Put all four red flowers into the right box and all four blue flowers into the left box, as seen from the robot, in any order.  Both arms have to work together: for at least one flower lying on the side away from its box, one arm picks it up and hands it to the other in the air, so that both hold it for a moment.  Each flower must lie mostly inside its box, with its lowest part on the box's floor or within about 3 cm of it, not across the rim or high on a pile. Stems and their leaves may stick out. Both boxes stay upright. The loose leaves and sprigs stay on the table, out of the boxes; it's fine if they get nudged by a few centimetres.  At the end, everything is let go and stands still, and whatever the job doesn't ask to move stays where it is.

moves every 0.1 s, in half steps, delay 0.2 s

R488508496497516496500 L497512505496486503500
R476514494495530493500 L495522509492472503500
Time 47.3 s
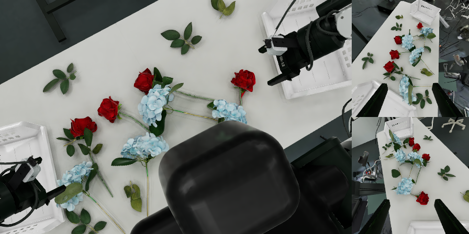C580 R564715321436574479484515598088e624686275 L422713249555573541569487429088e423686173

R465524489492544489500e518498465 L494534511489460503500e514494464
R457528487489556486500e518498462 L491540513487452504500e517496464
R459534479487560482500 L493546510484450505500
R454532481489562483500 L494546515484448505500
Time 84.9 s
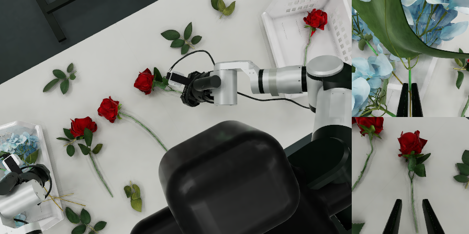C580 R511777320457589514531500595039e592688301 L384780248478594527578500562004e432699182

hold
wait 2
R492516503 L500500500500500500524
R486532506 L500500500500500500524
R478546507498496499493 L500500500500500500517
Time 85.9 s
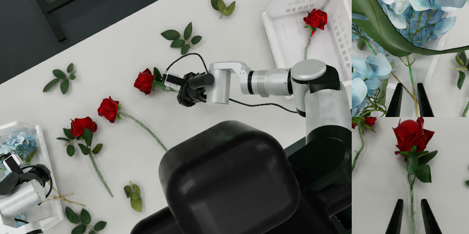C580 R507787322457589513529500596033e584692300 L385780248479594527579500562027e432699181

R493520501500498500500 L524426492
R497510501500498500469 L539420498504504502500
R498502504500500500469 L550420503504506502500
R496498503500500500483 L566440503503508504500
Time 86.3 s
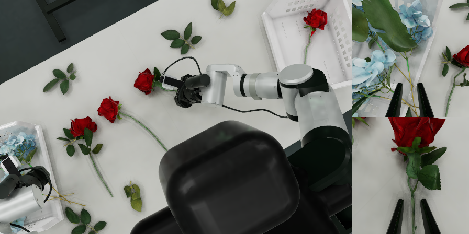C580 R505793322457589512529501596024e578695298 L389767247479594528579500561027e432696174

R497498501500498500495 L578458502504508505500
R497498501500498500495 L597488496504508502506
R499498502502500501495e503506495 L606508492504508502506
R501486503e513502498 L613520491502508501507e568530472
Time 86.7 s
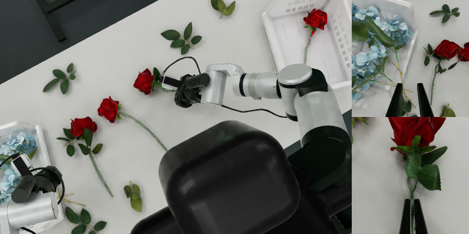C580 R505793322457589512528501596005e578695298 L404756247477592532582500557028e436695166

R502476496 L613522491502506501500e576530476
R501452503 L599532495504506500505
R501434503 L583542496504508500500
R500416504 L555556499504506500500
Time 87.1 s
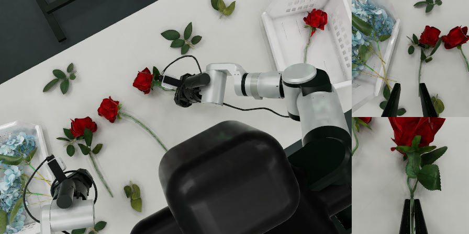C580 R505789322457589512528501596005e581694299 L426760246477591535585501553036e448700161

R501406507 L532568503502506501500
R500414509 L511566501
R498426508 L503556504502504501500
R497458505e512492502 L498530504
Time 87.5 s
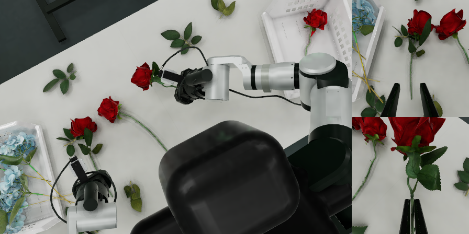C580 R505773321457589512528501596005e587687303 L435771246478589539587500549038e457702160

R497482505e506504497 L500510500
hold
hold
hold
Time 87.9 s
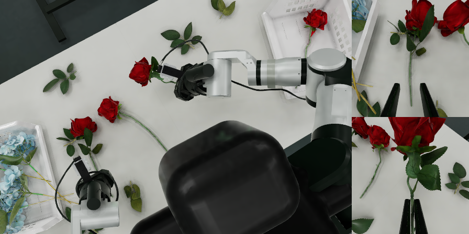C580 R505765322457589513528500596005e590685304 L435777247478589540588500548038e458704161

hold
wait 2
R525496508498510499495 L495516504
R550490517498518499495 L493532510
R579486525497528496495 L491546513498502499493
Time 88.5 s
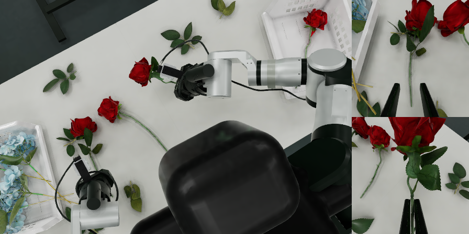C580 R505765322456589513530501596005e591684304 L435777247478589540588500548038e458704161

R592482527496534495495 L489552517498502499493
R602482533497536496495 L493548514500502500494
R607480533497538496495e570472473 L496542512
R608480531496540495495e567470471 L497530505
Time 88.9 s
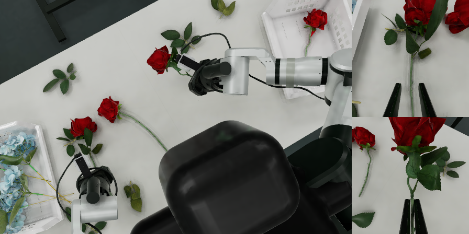C580 R520761327461590519549503587005e602680302 L433787250478589540588501547032e457706166

R607482528496540495495 L499520502
R609482529496538495495 L500510500500500500469
R608482531496538495495 L500504500500500500469
R608486531496540495495 L499500502501500498484
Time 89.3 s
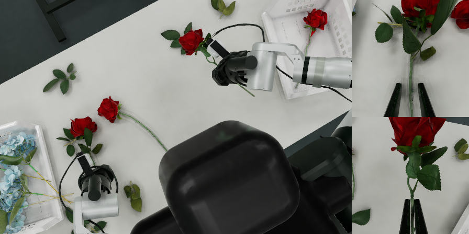C580 R542757334470592527572504569005e615673297 L433792251479589540589500547023e457708169

R606492530496540495495 L500500500500500500494
R609498529496538495495e533468476 L498500499500500500494
R611502533497540496495e528474476 L500500500500500500494
R613508529495542497495 L500482500
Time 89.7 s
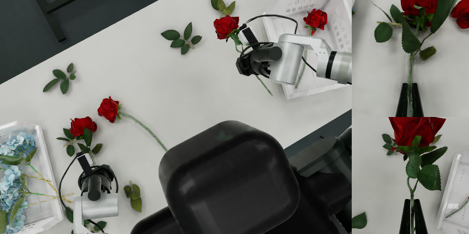C580 R562754340480593531589504546005e623663294 L433792251479589540589500546005e457708169

R611508529496540495495 L500462500
R610504532496540495495 L500432500
R608504531496540495495 L500410500
R603508531497538496495 L513396514506500492494
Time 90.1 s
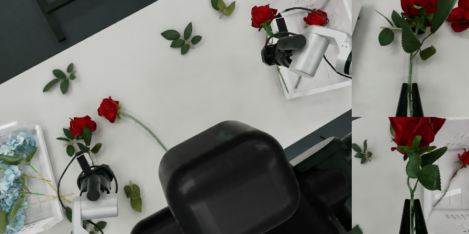C580 R585755346491594532598503518005e627658291 L433787251479589540589501546005e456707168

R596514527497536496495 L527390525510500485494e496490487
R575530521497528496496e500538491 L553402546516502477494e504502500
R551546515498520499495e494556490 L573418563526504468494
R523570503499512502495 L590430574530504459494
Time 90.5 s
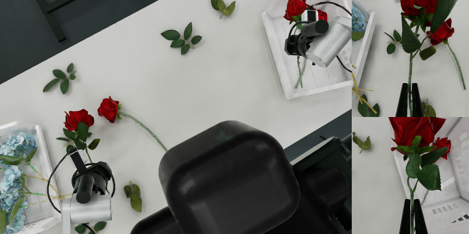C580 R605758352502595531600501492005e627658290 L438766255487589544588491546005e454704164

R508582502 L597436582532504456494
R496580500 L602440585531506453494
R495574502 L605440584531506453494
R494560503 L599442578530504455494e538528540
